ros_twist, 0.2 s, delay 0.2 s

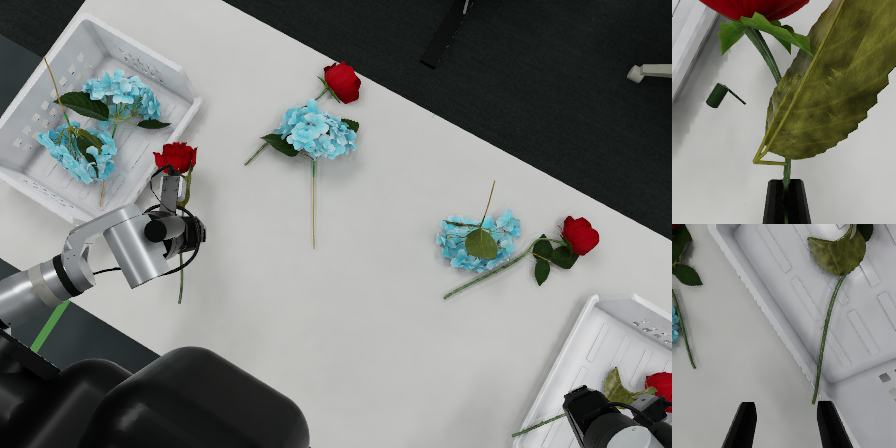R 340 -484 178, 20 12 -97, -54 -81 -21, 45. L 266 302 90, 26 12 -96, 48 -88 2, 4. Camera 231 -73 1244, 17 10 -98, 51 -86 0

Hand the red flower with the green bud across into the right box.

right_twist: {linear: {x: 0.000, y: 0.000, z: 0.000}, angular: {x: 0.00, y: 0.00, z: 0.00}}
right_gripper: {position: 0.046}
left_twist: {linear: {x: 0.045, y: -0.404, z: 0.198}, angular: {x: -1.22, y: -0.42, z: -0.36}}
left_gripper: {position: 0.000}
